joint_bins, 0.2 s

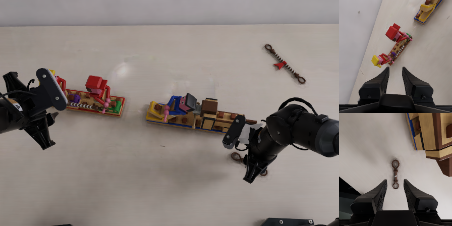R joints 17 87 -37 -2 45 -30, 200 -215 53, 2 -1 -100, 83 -55 2, 42. L joints -5 68 -41 -4 36 65, 288 276 187, 57 -6 -82, -76 -42 -49, 33. Camera -4 8 698, 47 -1 -88, -2 -100 0

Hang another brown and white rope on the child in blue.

127 138 135 127 107 128 89 128 128 128 128 128 128 87
